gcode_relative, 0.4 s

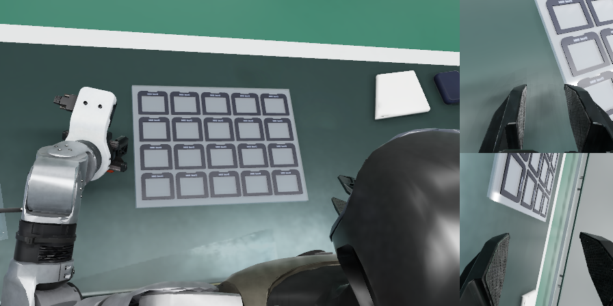R 183 -157 67, 78 50 -37, 31 20 93, 56. L 292 187 32, 56 -37 -74, -32 -92 22, 30. Camera -4 201 706, 36 -26 -90, -10 -97 24

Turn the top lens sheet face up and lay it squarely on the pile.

T1 G91 G1 X0.5 Y0.3 Z0.8 A0.0 B0.0 C0.0 S54.7
T2 G91 G1 X0.5 Y-0.3 Z0.1 A0.0 B0.0 C0.0 S29.6
